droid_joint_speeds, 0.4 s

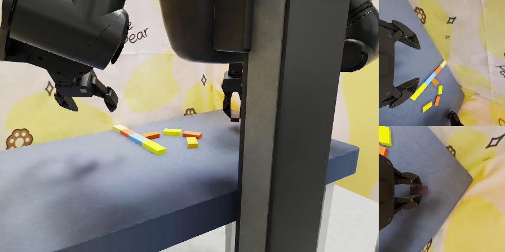R joints 28 -14 2 -135 -81 35 -85, 257 -265 45, 27 -26 -93, -70 -72 0, 27. L joints 45 22 13 -151 -1 51 -37, 281 214 118, 57 -42 -71, -60 -80 0, 92. Camera -566 442 332, 81 -51 -29, -53 -85 0

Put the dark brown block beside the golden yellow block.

[0.00, -0.04, 0.03, 0.00, -0.02, -0.05, -0.01, 0.82, 0.00, 0.00, 0.00, 0.00, 0.00, 0.00, 0.00, 0.00]
